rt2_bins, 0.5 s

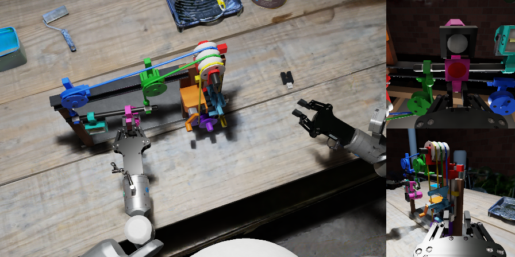R 396 -333 287, 73 66 17, 67 -74 0, 23. L 497 73 264, 99 -16 1, 16 99 0, 13. Camera 119 34 1067, 37 -12 -92, -31 -95 0

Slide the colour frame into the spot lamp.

0 128 128 128 128 128 128 167 127 127 124 128 130 128 255
